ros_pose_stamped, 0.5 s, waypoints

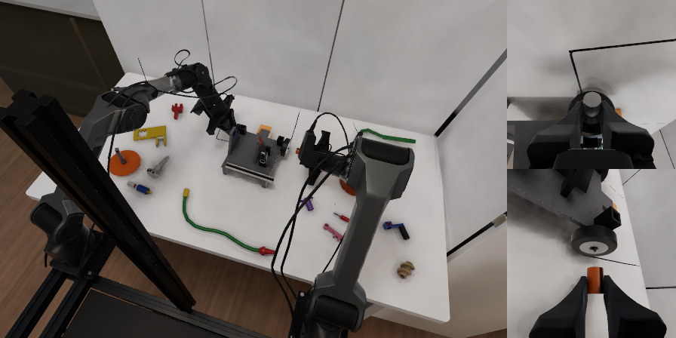R 457 -173 38, 55 65 -53, 74 -7 67, 20. L 481 71 42, -1 -47 -88, 100 -7 3, 20. Camera -159 -195 799, 55 16 -82, 29 -96 0
right_pose: {position: {x: 0.4569, y: -0.1726, z: 0.0382}, orientation: {x: 0.547, y: 0.683, z: 0.484, w: 0.012}}
right_gripper: {position: 0.0199}
left_pose: {position: {x: 0.4810, y: 0.0708, z: 0.0417}, orientation: {x: 0.713, y: 0.658, z: -0.166, w: 0.176}}
left_gripper: {position: 0.0198}

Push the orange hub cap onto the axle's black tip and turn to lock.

right_pose: {position: {x: 0.4569, y: -0.1726, z: 0.0382}, orientation: {x: 0.548, y: 0.683, z: 0.484, w: 0.011}}
right_gripper: {position: 0.0000}
left_pose: {position: {x: 0.4807, y: 0.0709, z: 0.0417}, orientation: {x: 0.714, y: 0.658, z: -0.164, w: 0.173}}
left_gripper: {position: 0.0386}
